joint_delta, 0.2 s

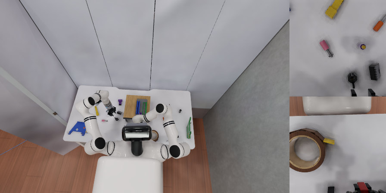R joints 107 101 7 91 -104 55 -60, 265 16 113, 24 1 -97, 0 100 1, 14. L joints -81 -67 17 -60 -150 50 115, 366 261 125, -6 -11 -99, 88 -47 -1, 26. Camera -178 -48 1465, 48 2 -88, 6 -100 0

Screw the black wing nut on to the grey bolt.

R500500500500500500500486 L533473504506491458478501
